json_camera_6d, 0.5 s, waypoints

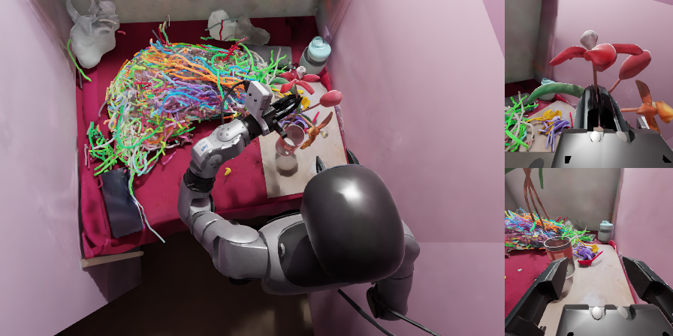R 214 -30 792, -28 -92 27, 95 -24 18, 79. L 95 -147 642, 84 -53 15, 52 67 -53, 3. Camera 852, 13 -24 -96
{"right": {"position": [0.214, -0.030, 0.792], "rotation": [0.098, -0.310, -0.946, 0.954, -0.240, 0.178], "gripper": 0.079}, "left": {"position": [0.095, -0.147, 0.642], "rotation": [-0.182, -0.516, -0.837, 0.519, 0.673, -0.528], "gripper": 0.003}}

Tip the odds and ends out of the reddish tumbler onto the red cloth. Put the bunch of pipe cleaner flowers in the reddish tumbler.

{"right": {"position": [0.223, -0.021, 0.796], "rotation": [0.118, -0.317, -0.941, 0.958, -0.211, 0.192], "gripper": 0.080}, "left": {"position": [0.110, -0.135, 0.644], "rotation": [-0.175, -0.529, -0.830, 0.490, 0.684, -0.539], "gripper": 0.000}}
